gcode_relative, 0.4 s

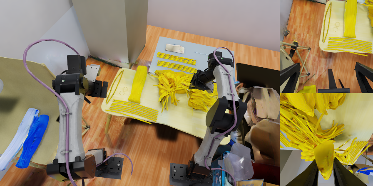R 436 -214 179, 15 35 -93, -97 21 -8, 23. L 274 267 316, 49 -2 -87, -4 -100 0, 90. Camera -84 42 919, 51 3 -86, 10 -100 2

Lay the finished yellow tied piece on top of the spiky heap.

T1 G91 G1 X46.4 Y30.2 Z-2.4 A0.4 B0.2 C-3.2 S6.1
